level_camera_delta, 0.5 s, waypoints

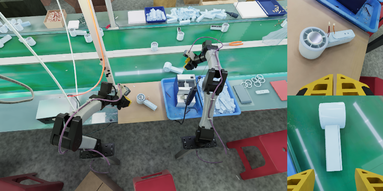R 296 871 743, -62 75 25, 37 -1 93, 43. L -100 842 422, 79 58 20, 47 -35 -81, 0. Camera 962, -1 88 48, 100 2 0

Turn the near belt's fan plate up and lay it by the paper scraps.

R482523504497496504501 L500500500500500500500
